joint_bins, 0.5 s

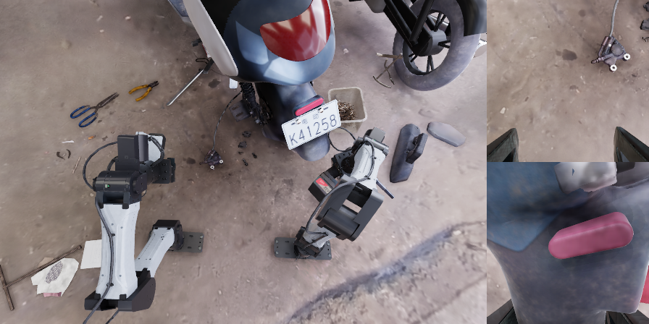R joints -32 90 66 -59 -11 37, 271 -356 106, 20 10 -97, -90 -37 -22, 47. L joints 1 47 73 -81 0 0, 174 234 287, 57 1 -82, 2 -100 0, 66. Camera -138 -30 951, 45 3 -89, 5 -100 -1

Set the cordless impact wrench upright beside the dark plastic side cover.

125 171 187 94 123 58 10 128 128 128 128 128 128 171
